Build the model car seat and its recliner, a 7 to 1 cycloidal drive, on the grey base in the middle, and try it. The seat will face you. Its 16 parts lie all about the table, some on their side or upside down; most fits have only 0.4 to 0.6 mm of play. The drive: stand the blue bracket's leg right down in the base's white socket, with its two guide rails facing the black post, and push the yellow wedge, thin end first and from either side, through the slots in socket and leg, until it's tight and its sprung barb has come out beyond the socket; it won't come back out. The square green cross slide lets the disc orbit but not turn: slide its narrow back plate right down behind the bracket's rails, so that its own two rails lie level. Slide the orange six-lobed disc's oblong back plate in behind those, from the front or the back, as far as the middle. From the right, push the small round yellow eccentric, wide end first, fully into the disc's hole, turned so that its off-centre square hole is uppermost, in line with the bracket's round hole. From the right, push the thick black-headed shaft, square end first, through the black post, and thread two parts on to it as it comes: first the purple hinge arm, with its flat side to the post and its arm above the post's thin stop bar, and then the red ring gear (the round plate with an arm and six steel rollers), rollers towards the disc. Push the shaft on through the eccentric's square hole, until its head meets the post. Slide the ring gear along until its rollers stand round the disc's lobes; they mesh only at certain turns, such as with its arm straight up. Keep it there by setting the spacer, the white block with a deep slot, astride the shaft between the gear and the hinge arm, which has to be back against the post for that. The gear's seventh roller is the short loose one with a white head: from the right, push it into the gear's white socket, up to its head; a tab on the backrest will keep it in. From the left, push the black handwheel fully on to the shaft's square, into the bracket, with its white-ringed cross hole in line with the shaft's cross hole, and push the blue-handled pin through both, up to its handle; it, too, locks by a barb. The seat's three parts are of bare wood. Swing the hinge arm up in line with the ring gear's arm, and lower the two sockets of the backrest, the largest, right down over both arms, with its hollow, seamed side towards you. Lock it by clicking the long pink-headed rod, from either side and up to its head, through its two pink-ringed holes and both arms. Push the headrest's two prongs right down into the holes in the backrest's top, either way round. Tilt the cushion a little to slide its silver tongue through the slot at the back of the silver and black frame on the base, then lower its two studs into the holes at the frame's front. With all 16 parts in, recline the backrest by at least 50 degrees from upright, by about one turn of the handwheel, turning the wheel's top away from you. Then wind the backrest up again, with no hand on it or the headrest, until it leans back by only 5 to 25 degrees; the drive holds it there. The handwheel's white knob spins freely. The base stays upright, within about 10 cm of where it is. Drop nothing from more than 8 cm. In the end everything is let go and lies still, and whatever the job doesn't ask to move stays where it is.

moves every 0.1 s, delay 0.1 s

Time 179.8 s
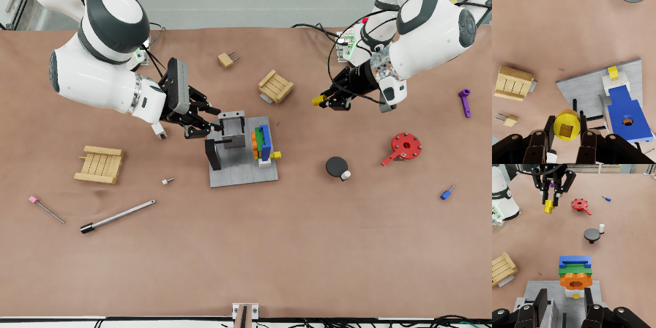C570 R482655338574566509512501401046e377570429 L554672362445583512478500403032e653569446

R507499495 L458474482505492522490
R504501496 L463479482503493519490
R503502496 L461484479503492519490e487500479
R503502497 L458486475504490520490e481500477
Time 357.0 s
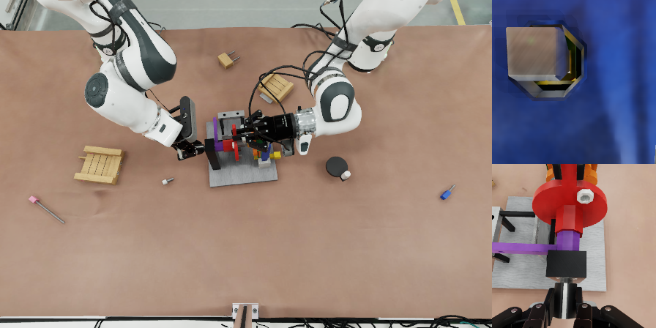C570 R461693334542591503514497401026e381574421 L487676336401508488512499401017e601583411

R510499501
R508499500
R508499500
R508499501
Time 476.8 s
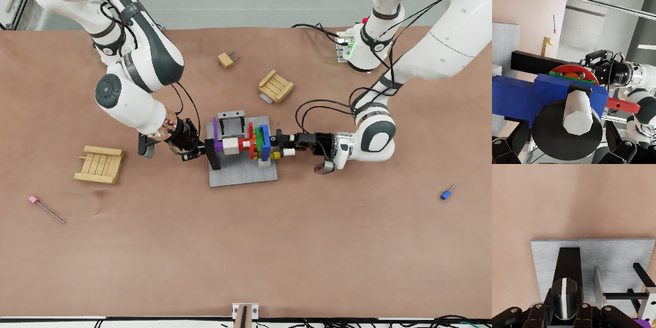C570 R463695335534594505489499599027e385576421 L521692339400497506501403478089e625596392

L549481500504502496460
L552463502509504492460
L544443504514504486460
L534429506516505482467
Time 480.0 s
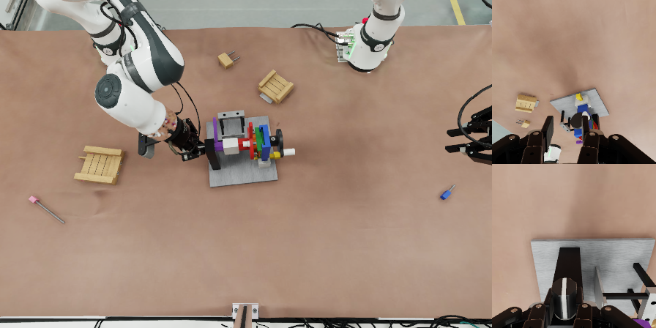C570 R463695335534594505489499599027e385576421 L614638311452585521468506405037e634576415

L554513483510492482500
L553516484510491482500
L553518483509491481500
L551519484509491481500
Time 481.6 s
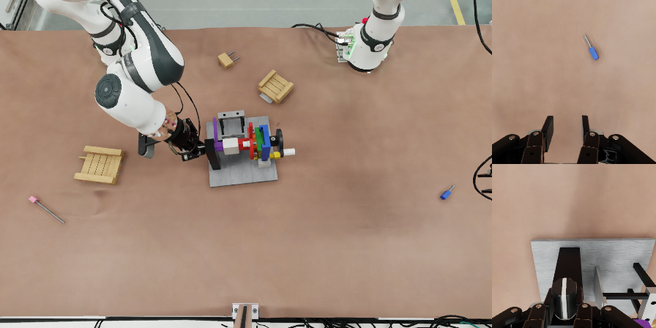C570 R463695335534594505489499599027e385576421 L653671296499596529519529406037e634595394

L523545503503490480500
L523545503502490479500
L523544503502490479500
L522544503502490479500
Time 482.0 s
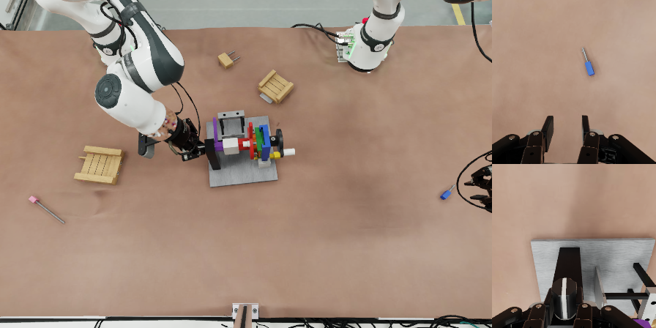C570 R463695335534594505489499599027e385576421 L656685296511594531534525409037e631597392

L522545503501490479500
L522543502501491479500
L523544502500491479500
L523544501500491478500
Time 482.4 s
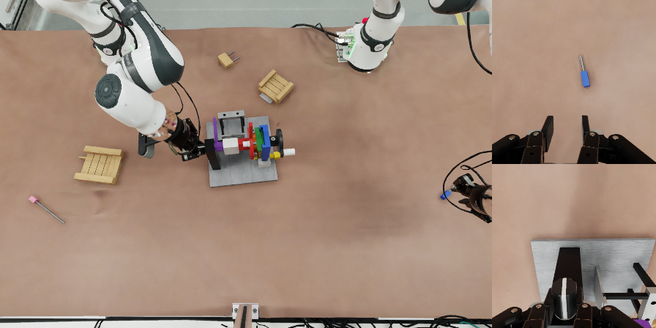C570 R463695335534594505489499599027e385576421 L658699296523592532547519414037e627601389

L523542501499492479500
L523538501499493481500
L523532502500495483500
L523525502500496485500
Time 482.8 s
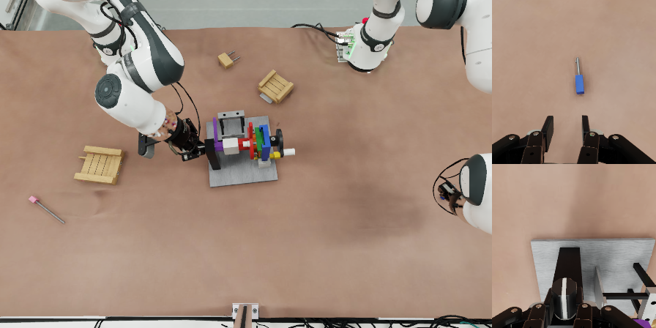C570 R463695335534594505489499599027e385576421 L659712296534588534557509418037e623607385

L523519502500497487500
L521514501500498488500
L521510502500499490500
L521507502501500492500
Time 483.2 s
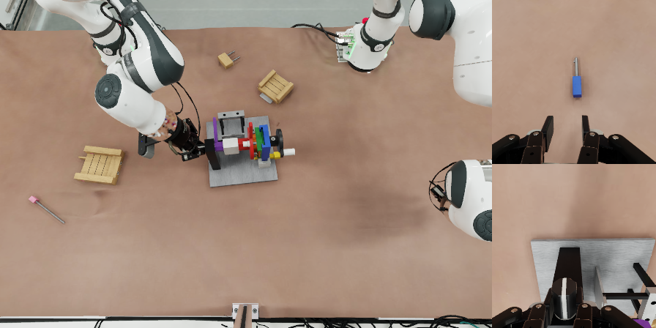C570 R463695335534594505489499599027e385576421 L661719296539585534561504420037e622611383

L521506503501500493500
L521506504501500494500
L521507505501500494500
L520507505501501494500
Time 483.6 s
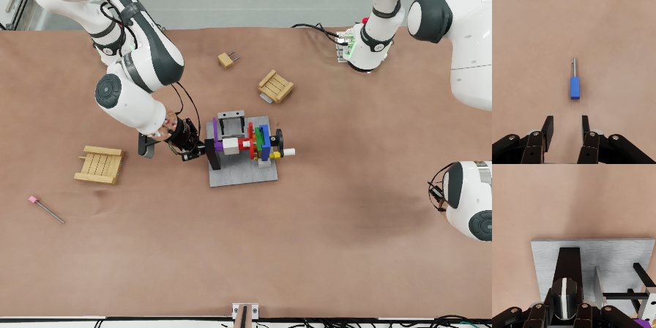C570 R463695335534594505489499599027e385576421 L663721297540585534561503421037e622612383

L518505505501501494500
L517503504502501495500
L517500503502501495500
L516499503501501495500
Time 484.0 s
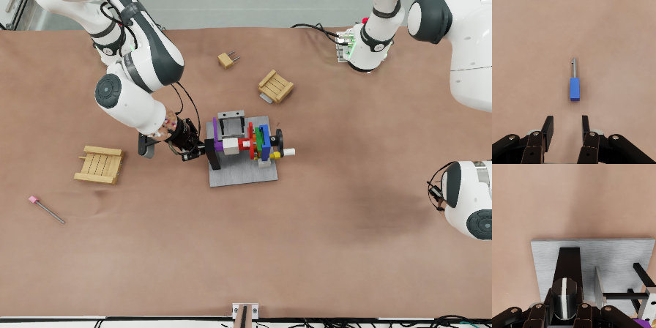C570 R463695335534594505489499599027e385576421 L663723297541585534561503421037e622612383

L516499503501501495500
L516499503502501495500
L513500502501500496500
L509501502501500497500
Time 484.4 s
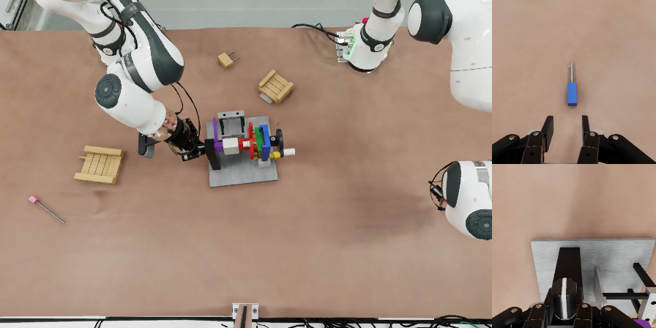C570 R463695335534594505489499599027e385576421 L666722298543584534560501420037e622612383

L505501501
hold
hold
hold
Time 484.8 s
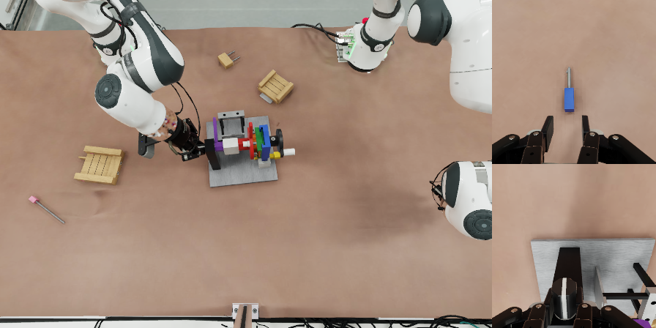C570 R463695335534594505489499599027e385576421 L667723298545582534560501420037e622613382

hold
L504505503500498500500
L508512506
L510517508
L510520508
L507517506
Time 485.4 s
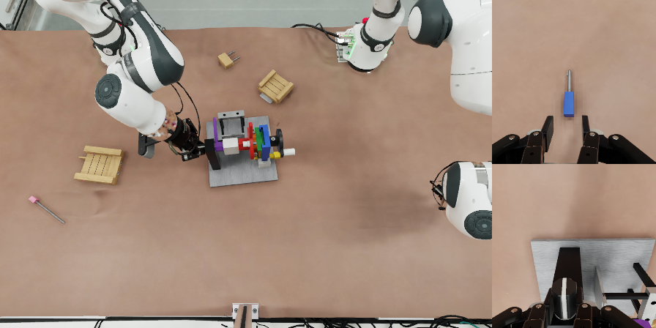C570 R463695335534594505489499599027e385576421 L670725300545582536562501421037e623614382

L505514505
L504511504
L504509503
L504508503
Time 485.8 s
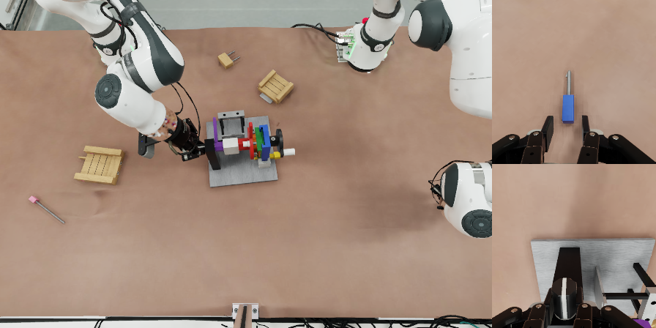C570 R463695335534594505489499599027e385576421 L672730301544582536562501422037e623615381

L504508503
L504509503
L503507503
L502506502
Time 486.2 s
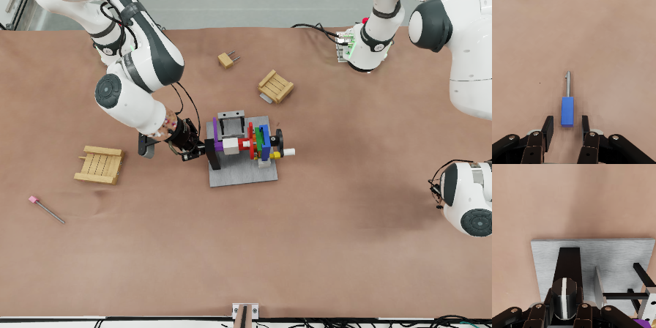C570 R463695335534594505489499599027e385576421 L673732302544582536562501422037e624616381

L502505502
L501503501
L501502501
L501502500
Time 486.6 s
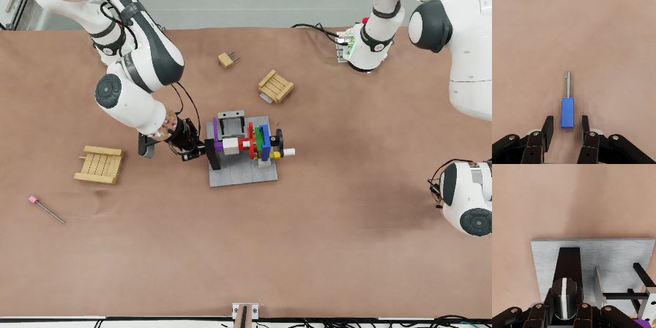C570 R463695335534594505489499599027e385576421 L673733302544582536562501422037e624616381

L501502500
hold
hold
hold
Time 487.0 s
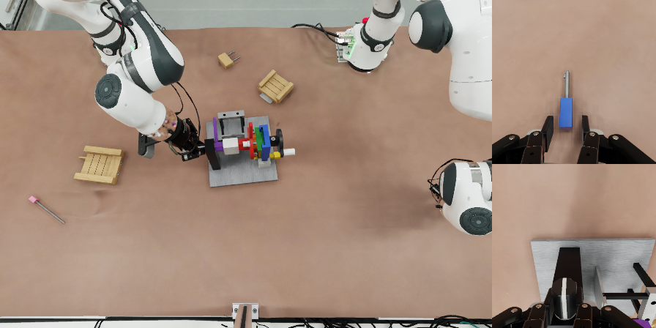C570 R463695335534594505489499599027e385576421 L673733302544582535562501421037e624616381

L499498501
L499498501
L499498501
L499498501
L499498501
L499498501
L499498501500499500464
L499498501500499500464
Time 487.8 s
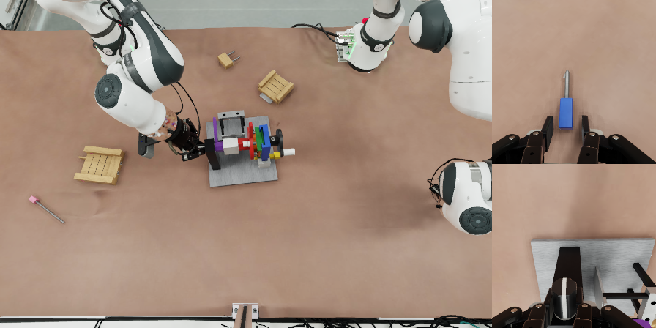C570 R463695335534594505489499599026e385576421 L674734302544582535562500421036e624616381

L499498501500499500466
L499499501500499500483
L499499501500500500486
L499500501501500500486
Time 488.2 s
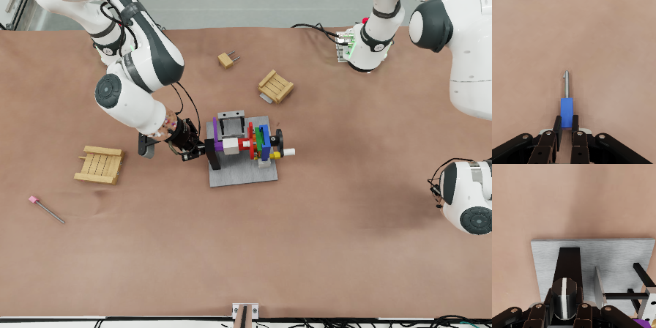C570 R463695335534594505489499599026e385576421 L673733302544582535562500422015e624615381

L499500501501500500486
hold
hold
hold
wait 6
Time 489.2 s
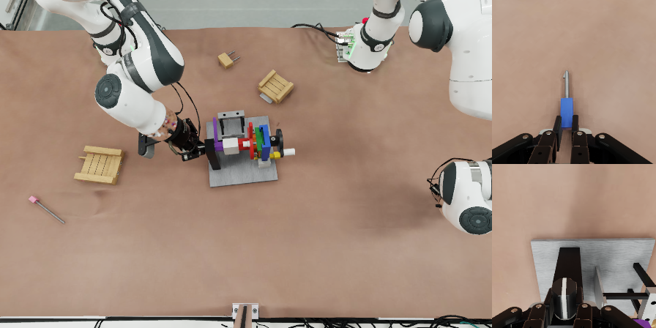C570 R463695335534594505489499599026e385576421 L673733303544582536562501422015e624615381

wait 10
L500482499500501501490
L499463499499501502490
L495441501499504507490
L490425503498507512490
L486417508498509516490
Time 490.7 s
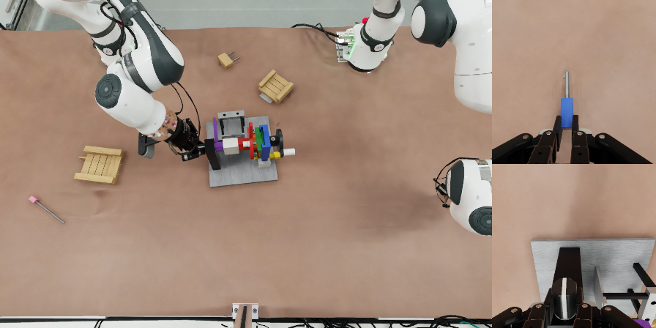C570 R463695335534594505489499599026e385576421 L674724301544583534560501420015e624611383

L482417513497509519490
L480421517497509521490
L478425517497509522490
L476428517497510522490
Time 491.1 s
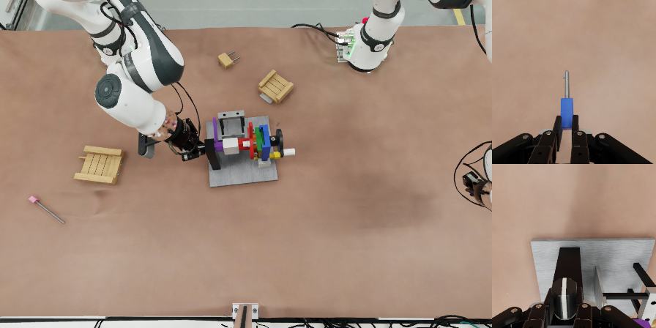C570 R463695335534594505489499599026e385576421 L671698300535589529552507415015e626596392

L473429515497510521490
L466432516497510520490
L459435516497510520490
L449441517497511520490
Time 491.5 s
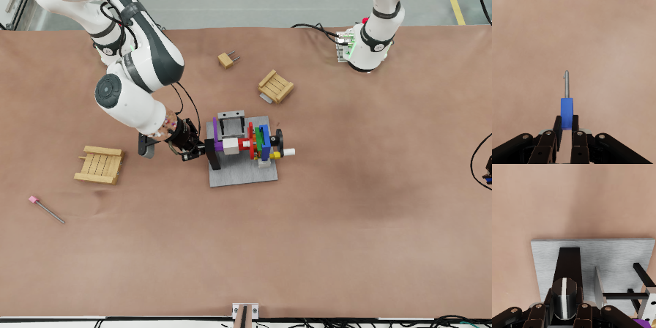C570 R463695335534594505489499599026e385576421 L665676303520595524541514410015e629585403

L443446517496511520490
L444458516496510517490
L447469517497508515490
L450478518497507514490
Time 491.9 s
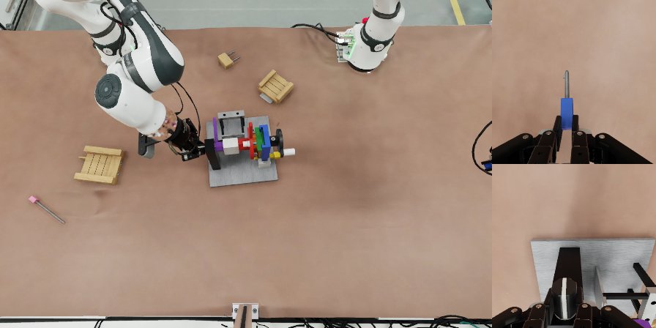C570 R463695335534594505489499599026e385576421 L649659306507598520529518406015e629578411

L463487515498505511490
L463490516498505511490
L459490517498506511490
L453489518498507512490
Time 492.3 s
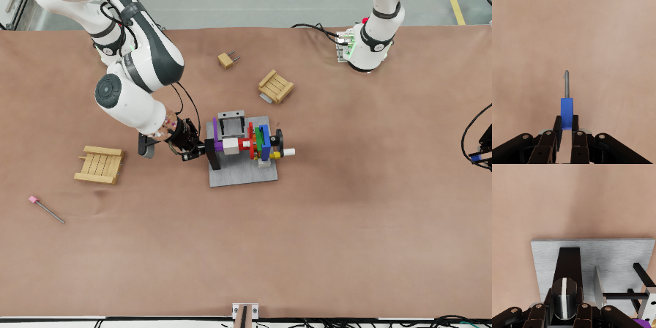C570 R463695335534594505489499599026e385576421 L638655308498598519522519404015e628576415

L461490516498505510490
L460491517498505510490
L457493518497505510490
L452494519497506512490
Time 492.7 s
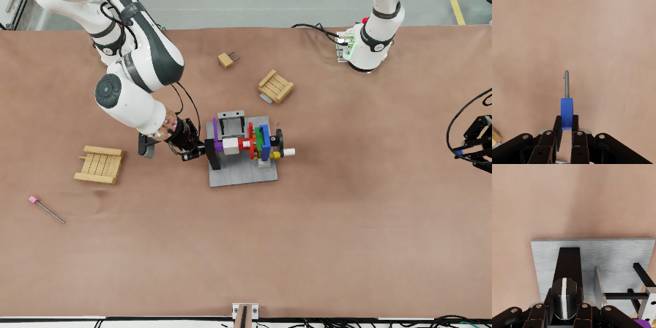C570 R463695335534594505489499599026e385576421 L626652311490598519514520403015e627574418

L460495517497505509490
L460496516496505509490
L457497515496505510490
L452498515495505512490
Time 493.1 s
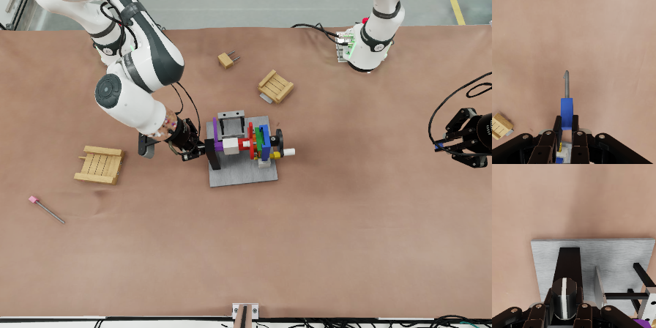C570 R463695335534594505489499599026e385576421 L614651315483597520507521402015e626572422

L462499512496504509490
L461499513496504509490
L458499513495504510490
L453498514495505511490
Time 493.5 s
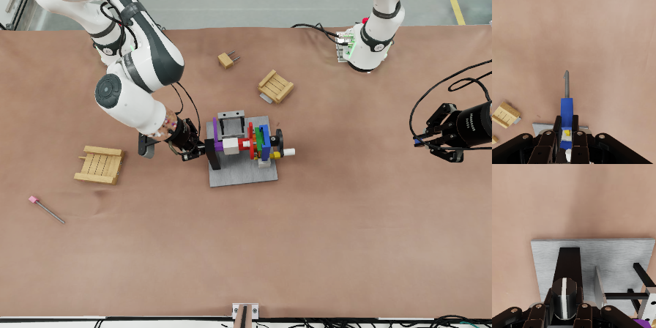C570 R463695335534594505489499599026e385576421 L603651318475595520500521402015e625571424

L462499512495504509490
L461499513495504509490
L459498513495504510490
L454498515495504511490
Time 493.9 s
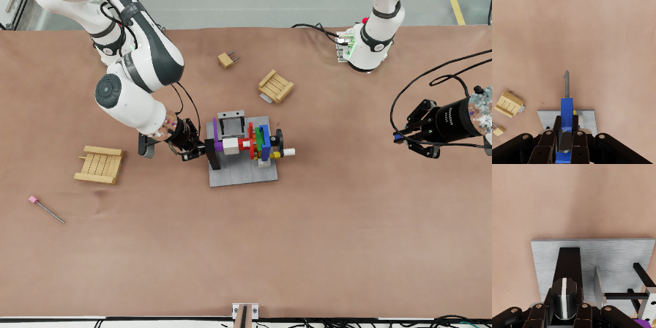C570 R463695335534594505489499599026e385576421 L591651321468593520492519402015e624570426

L463499512496503509490
L462499513496503509490
L460499513496503510490
L454499514495504511490
